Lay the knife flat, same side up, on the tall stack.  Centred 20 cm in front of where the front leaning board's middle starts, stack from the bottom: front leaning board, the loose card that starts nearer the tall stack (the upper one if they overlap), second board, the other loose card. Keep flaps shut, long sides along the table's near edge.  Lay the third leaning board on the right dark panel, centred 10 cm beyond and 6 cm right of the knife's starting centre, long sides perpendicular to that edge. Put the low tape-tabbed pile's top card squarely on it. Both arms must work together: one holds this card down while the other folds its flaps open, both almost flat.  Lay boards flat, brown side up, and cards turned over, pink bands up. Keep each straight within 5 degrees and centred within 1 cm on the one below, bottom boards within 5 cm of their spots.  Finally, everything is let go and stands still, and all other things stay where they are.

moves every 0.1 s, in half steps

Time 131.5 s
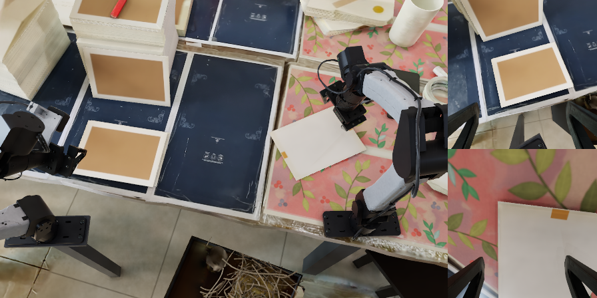C565 R585743395502598517551514415085 L412702349527579555590500456095

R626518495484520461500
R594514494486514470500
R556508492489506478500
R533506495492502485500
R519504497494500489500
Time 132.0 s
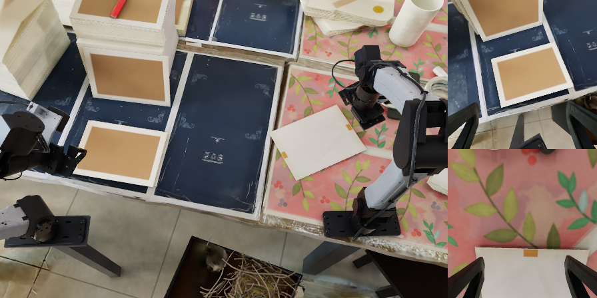C565 R598744395515598513546505411085 L412702349527579555590500456095

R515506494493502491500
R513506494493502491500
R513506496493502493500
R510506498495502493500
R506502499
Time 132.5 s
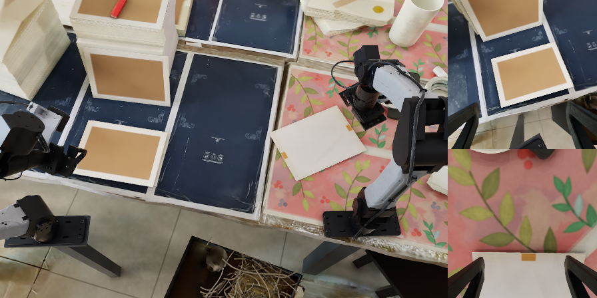C565 R600745395518598510546501411085 L412702349527579555590500456095

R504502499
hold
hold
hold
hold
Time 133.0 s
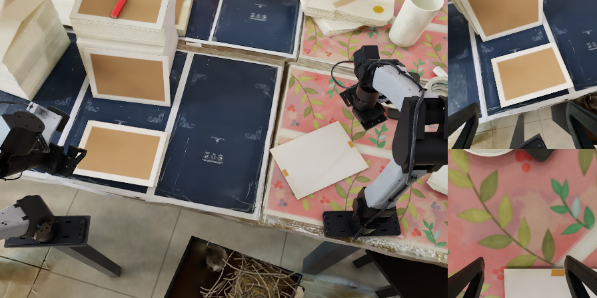C565 R600745395519598510546500411085 L412702349527579555590500456095

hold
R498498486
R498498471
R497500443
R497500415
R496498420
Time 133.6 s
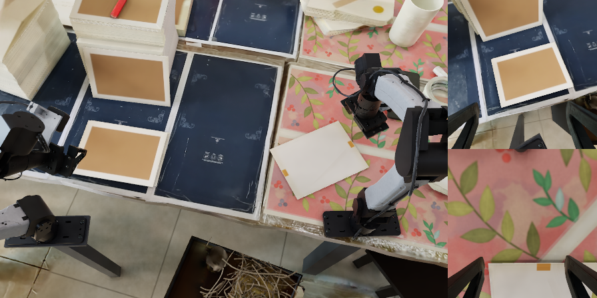C565 R600745387519598509545500411085 L412702349527579555590500456095

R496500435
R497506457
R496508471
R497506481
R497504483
